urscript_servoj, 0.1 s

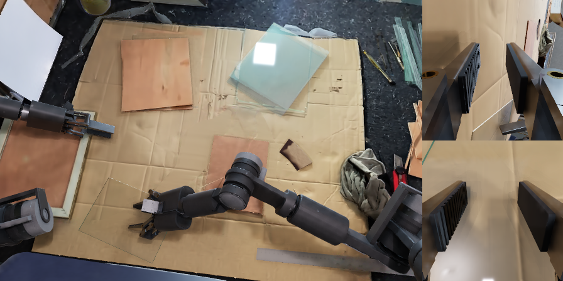R joints -53 90 20 -89 49 61 -20, 277 167 24, -1 67 -74, 100 1 0, 45. L joints -111 -90 66 -84 -58 112 -4, 485 292 45, 10 -89 -45, 5 -44 89, 23. Camera 49 -49 975, 43 6 -90, 14 -99 0
servoj([-0.9250, 1.5661, 0.3535, -1.5611, 0.8465, 1.0644, -0.3413]) # right
rq_move(101) # right
servoj([-1.9427, -1.5710, 1.1548, -1.4596, -1.0080, 1.9503, -0.0666]) # left
rq_move(177) # left

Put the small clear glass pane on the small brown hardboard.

servoj([-0.9314, 1.5742, 0.3385, -1.5859, 0.8207, 1.0892, -0.3099]) # right
rq_move(96) # right
rq_move(174) # left
